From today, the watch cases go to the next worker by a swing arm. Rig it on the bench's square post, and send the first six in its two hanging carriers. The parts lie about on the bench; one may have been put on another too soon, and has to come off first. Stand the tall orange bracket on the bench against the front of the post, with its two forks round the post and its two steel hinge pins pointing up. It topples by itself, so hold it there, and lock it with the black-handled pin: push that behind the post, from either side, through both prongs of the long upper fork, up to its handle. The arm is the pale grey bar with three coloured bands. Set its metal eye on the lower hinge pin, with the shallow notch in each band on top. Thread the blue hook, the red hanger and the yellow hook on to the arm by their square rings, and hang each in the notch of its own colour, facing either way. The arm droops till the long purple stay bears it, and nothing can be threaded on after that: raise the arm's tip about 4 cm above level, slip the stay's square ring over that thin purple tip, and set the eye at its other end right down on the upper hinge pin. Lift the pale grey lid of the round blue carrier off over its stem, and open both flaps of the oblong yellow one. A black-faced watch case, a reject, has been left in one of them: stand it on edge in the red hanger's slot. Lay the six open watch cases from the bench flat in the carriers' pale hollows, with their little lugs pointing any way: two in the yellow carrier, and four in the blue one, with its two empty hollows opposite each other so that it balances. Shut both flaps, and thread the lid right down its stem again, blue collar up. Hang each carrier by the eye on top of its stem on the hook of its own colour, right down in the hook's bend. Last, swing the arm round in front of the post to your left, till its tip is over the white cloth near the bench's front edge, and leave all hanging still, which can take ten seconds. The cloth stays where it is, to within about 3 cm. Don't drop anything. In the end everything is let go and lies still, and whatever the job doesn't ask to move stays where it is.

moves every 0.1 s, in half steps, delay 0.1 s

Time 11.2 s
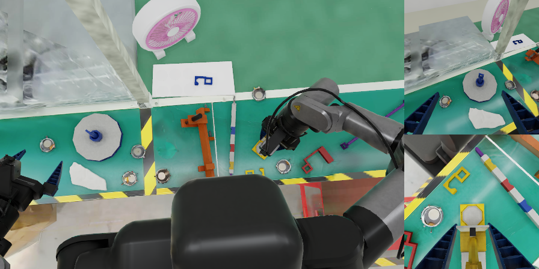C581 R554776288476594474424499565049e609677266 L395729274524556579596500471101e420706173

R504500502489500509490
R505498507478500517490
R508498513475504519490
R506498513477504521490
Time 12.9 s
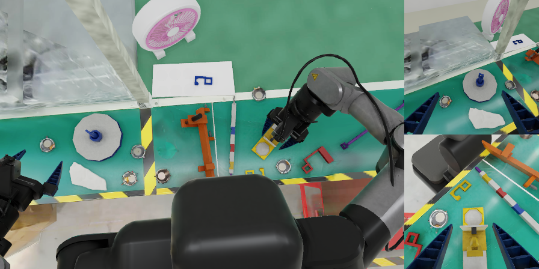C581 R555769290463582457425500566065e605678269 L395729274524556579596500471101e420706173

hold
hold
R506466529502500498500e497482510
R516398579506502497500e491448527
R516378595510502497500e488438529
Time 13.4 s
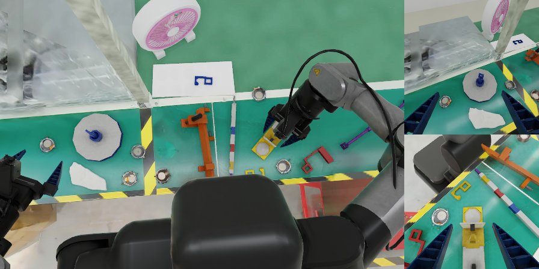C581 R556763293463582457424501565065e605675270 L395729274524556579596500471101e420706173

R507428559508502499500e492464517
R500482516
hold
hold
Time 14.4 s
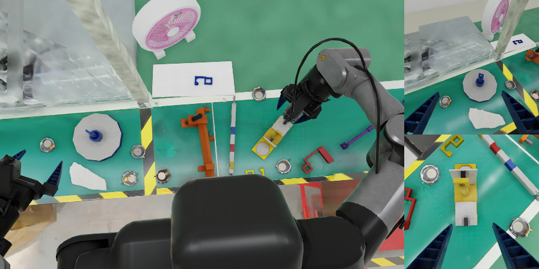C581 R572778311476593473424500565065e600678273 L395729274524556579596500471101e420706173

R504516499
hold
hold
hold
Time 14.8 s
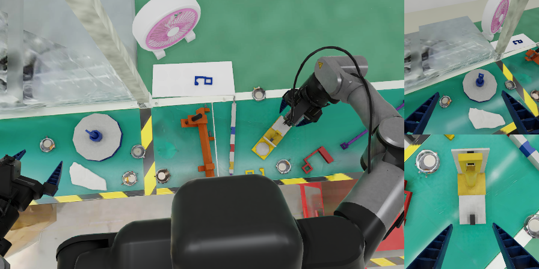C581 R572780310477593473424500565065e599682273 L395729274524556579596500471101e420706173

R498512498
R495522495
R493528491
R493530491
R493530491
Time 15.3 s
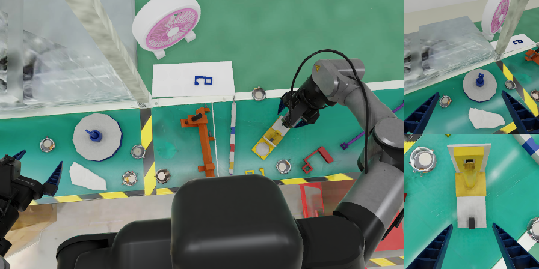C581 R572784310476594474424499565065e598684273 L395729274524556579596500471101e420706173

R495518493
R499508496500500500460
R500502498500500500460
R500502498500500500460
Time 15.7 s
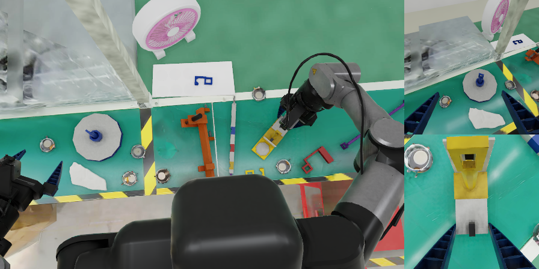C581 R571787309476594474424499566050e597685273 L395729274524556579596500471101e420706173

R500502498500500500460
R500500498498500500460
R500500498498500500460
R500496498509500491490
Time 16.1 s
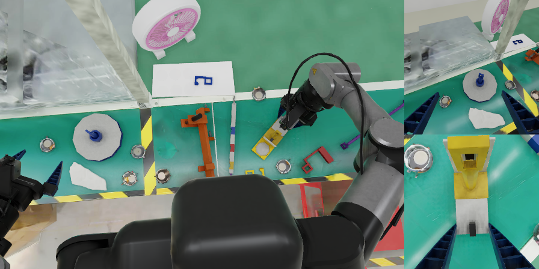C581 R571787309476593473425500566050e598684272 L395729274524556579596500471101e420706173

R500490500520500482490
R501486496525496479490
R501486494525496479490
R499488492525496481490
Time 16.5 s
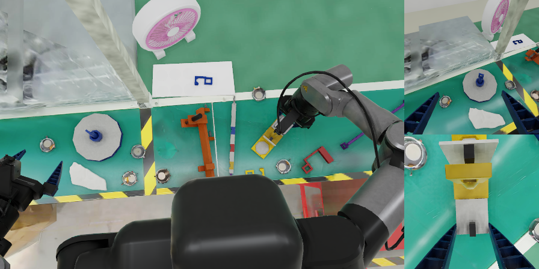C581 R571785310489599488425500567050e604679270 L395729274524556579596500471101e420706173

R497488492523496481490e514468498
R497488492523496479490e508474503
R497486492523496479490
R497492492512496487490
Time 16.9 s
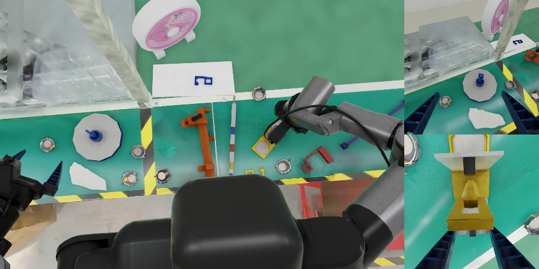C581 R571783309504600506425499566050e607674269 L395729274524556579596500471101e420706173

R497498494
R500498502500500500517
R498500500500500500517
R498500502500500500514
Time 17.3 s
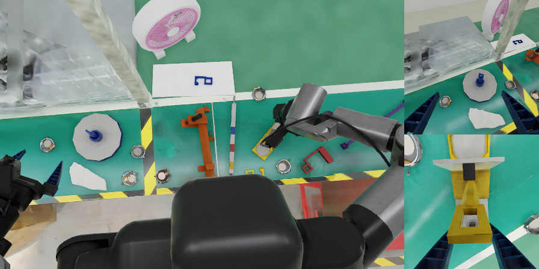C581 R571782308508599509424500565057e607674269 L395729274524556579596500471101e420706173

hold
hold
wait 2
R500500500491500509500
R500500498480500518500
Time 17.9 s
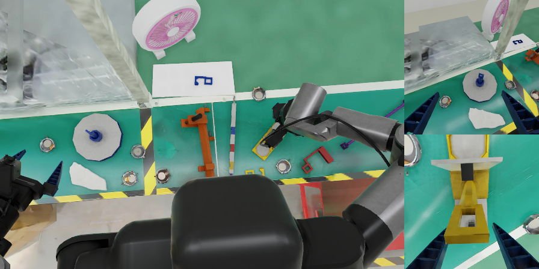C581 R570782308506600507424500565065e607674269 L395729274524556579596500471101e420706173

R505496507477502519500
R505496509479504522500
R503498508488504513500
R505502505
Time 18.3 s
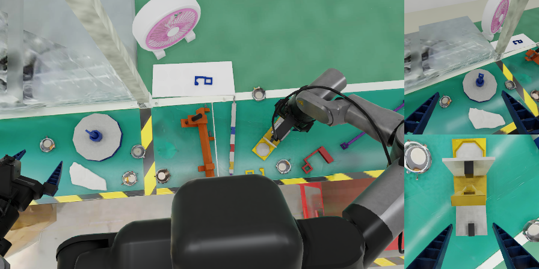C581 R570782308492599492424499565065e607674269 L395729274524556579596500471101e420706173

R498502498500500500460
R500500498500500500460
R500500498500500500460
R500500498500500500460
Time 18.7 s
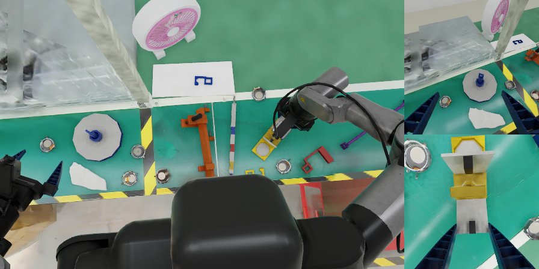C581 R570782308492599491425499566050e606674269 L395729274524556579596500471101e420706173

R500500498500500500460
R500500498500500500460
R500496498509500491490
R499492496520500482490
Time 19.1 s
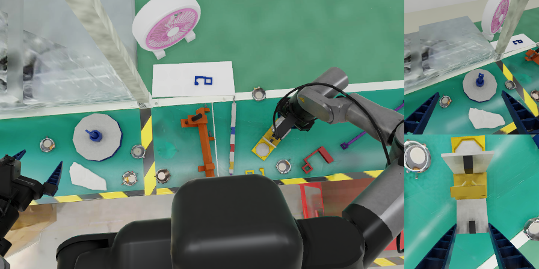C581 R570782308493599493425500566050e606674269 L395729274524556579596500471101e420706173

R493490491525496479490
R493488491525496479490
R491490489523498481490
R491490489523498481490
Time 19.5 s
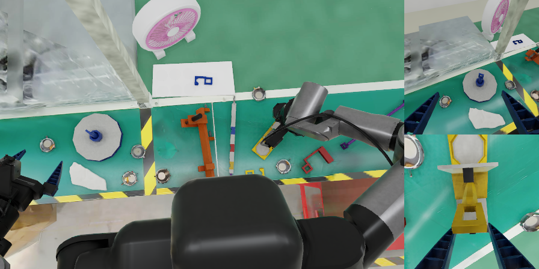C581 R570780308509599511425499566050e607672269 L395729274524556579596500471101e420706173

R488492486523496479490
R488494484521496478490
R490498487511498489490
R493502493
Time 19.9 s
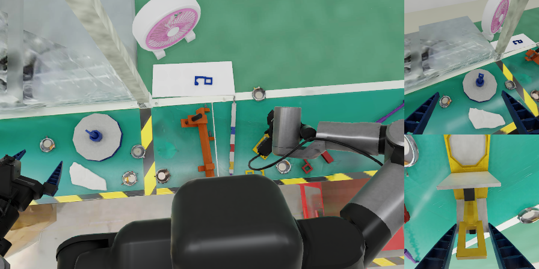C581 R569777306523594527425500566050e605676270 L395729274524556579596500471101e420706173

R500502498500500500517
R500500498500500500517
R500500498500500500514
hold
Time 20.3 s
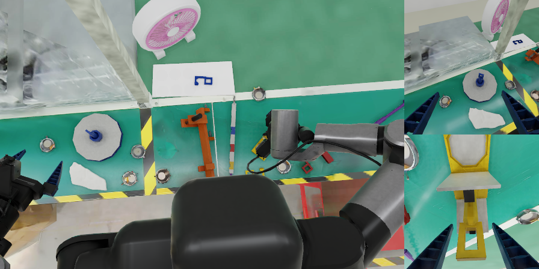C581 R568778306523593527424499565064e604677270 L395729274524556579596500471101e420706173

hold
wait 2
R500502500489500509500
R500502498478500517500
R505494511479502522500
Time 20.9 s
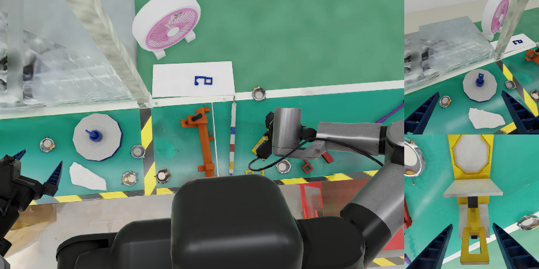C581 R568779304518596521424500565065e605675270 L395729274524556579596500471101e420706173

R504494513479502522500
R505496511479502520500
R503496510479504520500
R503496510477504521500
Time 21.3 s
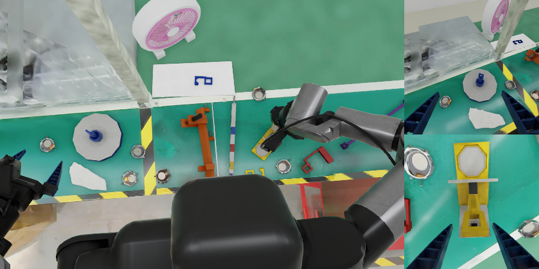C581 R568778304503600503423500564065e608671269 L395729274524556579596500471101e420706173

R505496511477502521500
R503498510479502520500
R499500506477502519500
R499500506486502512500
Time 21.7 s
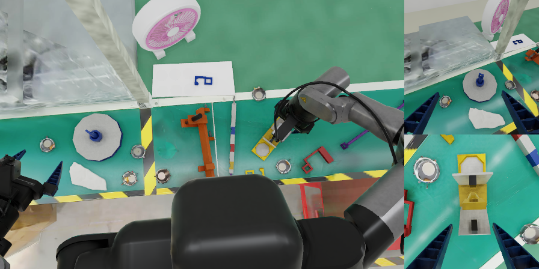C581 R568777304487598485423500564065e607671269 L395729274524556579596500471101e420706173

R501502508
R498502502500502500460
R496500499500500500460
R496500499500500500460
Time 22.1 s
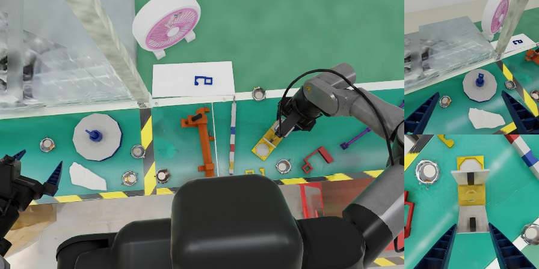C581 R568778305484597482425500566051e606672270 L395729274524556579596500471101e420706173

R498500500500500500460
R498500502500500500460
R498500502500498500460
R494498497511498491490
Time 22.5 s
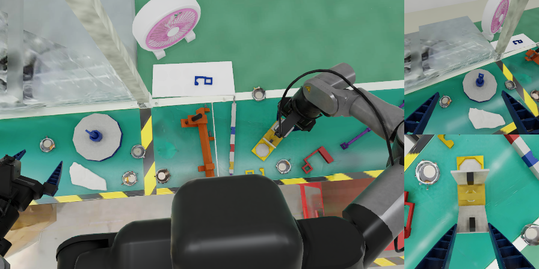C581 R568778305484597482425500566050e606672270 L395729274524556579596500471101e420706173

R493494495522500483490
R489492491525498481490
R489494489525496481490
R487494488525496481490
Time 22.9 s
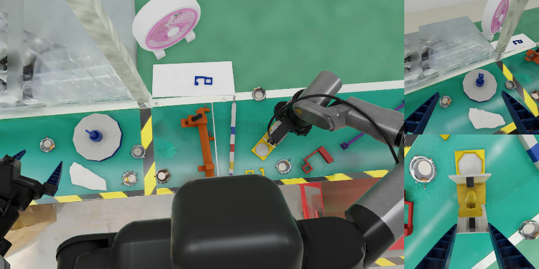C581 R567777304497600497425500566050e608669269 L395729274524556579596500471101e420706173

R487496488523498481490
R488498486523498481490
R486498486523496481490
R487500488511496489490
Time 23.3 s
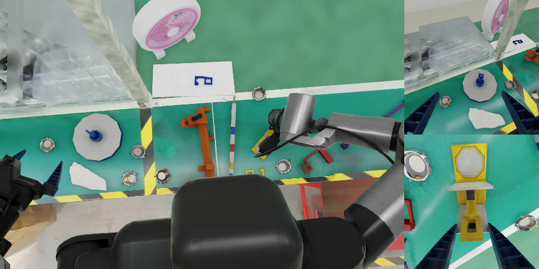C581 R566775303513598516425499566050e607670270 L395729274524556579596500471101e420706173

R491502491
R497502496500500500517
R497502496500500500517
R497502496498498500514
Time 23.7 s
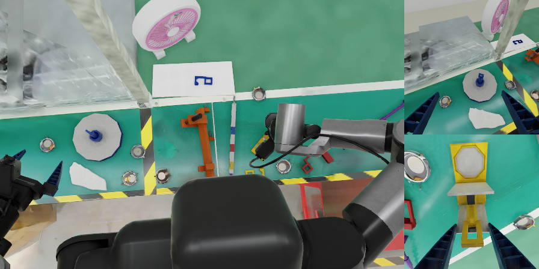C581 R565775302516597519425499566057e606672271 L395729274524556579596500471101e420706173

hold
hold
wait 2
R500470502
R500440502
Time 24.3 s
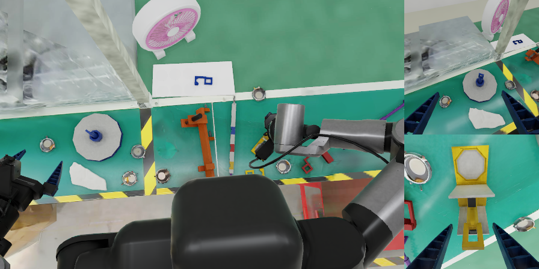C581 R565774301516597517424501565065e606671271 L395729274524556579596500471101e420706173

R499454508
R499484506
hold
hold
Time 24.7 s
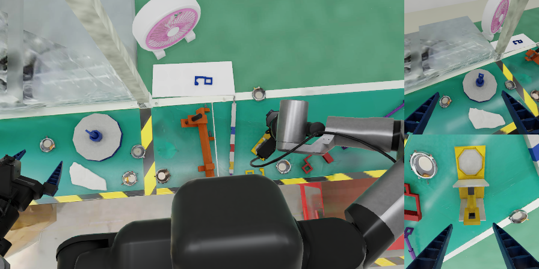C581 R565768302515597518424500565065e607668270 L395729274524556579596500471101e420706173

R499500504500502502500e500500498
R496502514499506504500e498506500
R492506529499512506500e494516501
R485510542497518510500e490526503
R478512550494524515500e487534504
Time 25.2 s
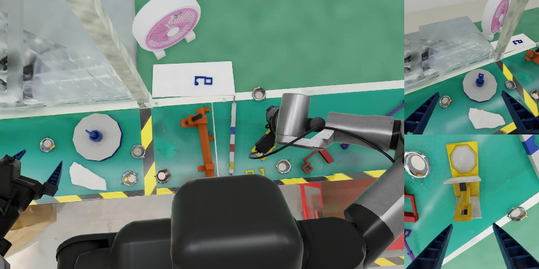C581 R564769306514598516428499569065e606670270 L395729274524556579596500471101e420706173

R475514555491530521500e486538502
R473514557491534525500e484544500
R473514557490540531500e484548496
R473514553487544537500e485548492
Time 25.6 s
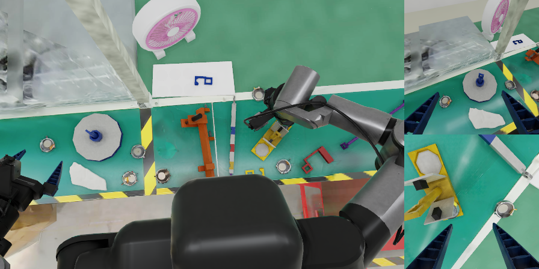C581 R559771317501600508445494583065e604677271 L395729274524556579596500471101e420706173

R482514550487546539500e483550490
R484514546487548543500e484550486
R491516539486548545500e484548484
R500518532487548543500e486544482
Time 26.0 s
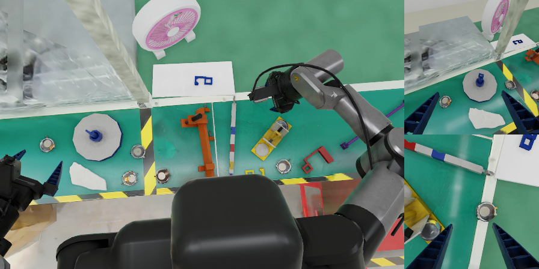C581 R554774326473596502477491597065e601687269 L395729274524556579596500471101e420706173

R507518525489546539500e488540480
R512518520490542533500e490534481
R514516514492536529500e492528483
R513514510495528522500e494522485
